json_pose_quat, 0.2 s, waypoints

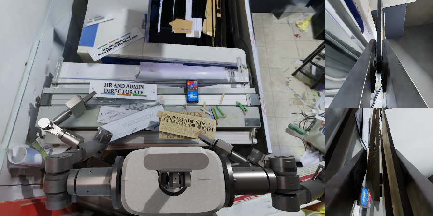R 247 -191 82, 53 85 -1, 1 0 100, 27. L 521 455 94, 72 -67 -14, 0 -21 98, 3. Camera -10 34 1238, 35 0 -94, -1 -100 0
{"right": {"position": [0.247, -0.191, 0.082], "rotation": [0.191, 0.196, 0.681, 0.679], "gripper": 0.027}, "left": {"position": [0.521, 0.455, 0.094], "rotation": [0.579, 0.714, 0.249, 0.306], "gripper": 0.003}}

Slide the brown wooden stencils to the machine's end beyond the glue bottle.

{"right": {"position": [0.245, -0.268, 0.078], "rotation": [0.195, 0.197, 0.684, 0.675], "gripper": 0.000}, "left": {"position": [0.522, 0.454, 0.089], "rotation": [0.579, 0.714, 0.249, 0.305], "gripper": 0.000}}
